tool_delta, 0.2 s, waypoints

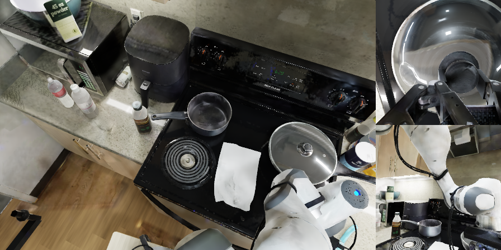R 397 926 123, 0 100 1, -86 0 50, 42. Camera 1036, 0 89 46, 100 0 0

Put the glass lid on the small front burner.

R498502502500500500460
